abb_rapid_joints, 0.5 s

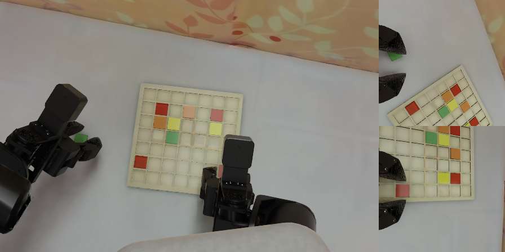R joints 8 -17 38 -123 -70 49 -77, 271 -31 27, 42 1 -91, 2 -100 -1, 33. L joints 18 33 0 -143 16 88 -18, 302 247 63, 36 -21 -91, -50 -86 0, 33. Camera 169 27 1013, 18 3 -98, 14 -99 0
T_ROB_R: MoveAbsJ [7.8,-16.9,38.4,-123.0,-69.5,48.7,-77.1], vmax, fine, tool0;
T_ROB_R: g_MoveTo 33.1;
T_ROB_L: MoveAbsJ [18.1,33.0,0.4,-143.1,16.1,88.3,-17.6], vmax, fine, tool0;
T_ROB_L: g_MoveTo 32.9;

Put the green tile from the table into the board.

T_ROB_R: MoveAbsJ [7.1,-18.6,31.1,-126.3,-74.2,48.9,-80.6], vmax, fine, tool0;
T_ROB_R: g_MoveTo 33.7;
T_ROB_L: MoveAbsJ [20.4,26.9,8.2,-141.3,34.7,89.4,3.9], vmax, fine, tool0;
T_ROB_L: g_MoveTo 37.7;
